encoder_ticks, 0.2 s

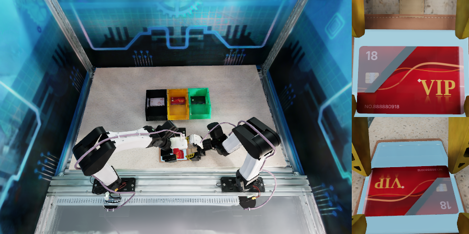R joints 30 100 18 38 -55 -38, 174 -46 21, -6 92 -39, 100 6 -2, 71. L joints -53 92 47 -23 14 31, 169 18 26, 3 -42 -91, -100 -6 0, 84. Camera -166 0 942, 50 1 -86, 0 -100 -1
2389,3189,2248,2481,1417,1618,71,1447,3098,2578,1786,2204,2395,84

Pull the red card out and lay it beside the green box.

2388,3197,2247,2478,1420,1617,71,1447,3098,2578,1786,2204,2395,79
